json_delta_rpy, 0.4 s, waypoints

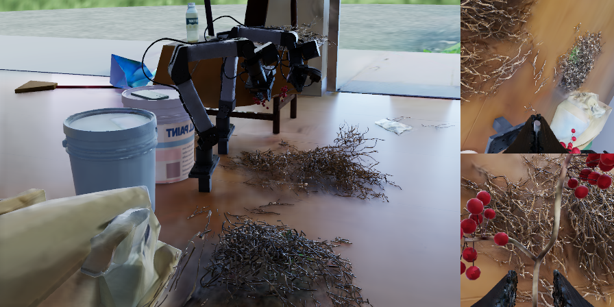R 212 -65 326, 22 52 -82, 95 -31 5, 28. L 336 74 333, 14 -73 -67, 31 -61 73, 3. Camera 388 -2210 820, -14 94 -32, 99 14 -1

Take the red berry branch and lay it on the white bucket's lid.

{"right": {"position": {"x": 0.8, "y": -0.3, "z": -2.9}, "rotation": {"roll": -1.2, "pitch": -0.1, "yaw": -1.2}, "grip": 0.16}, "left": {"position": {"x": 0.1, "y": 0.0, "z": -0.1}, "rotation": {"roll": 0.0, "pitch": 0.0, "yaw": 0.1}, "grip": 0.00}}
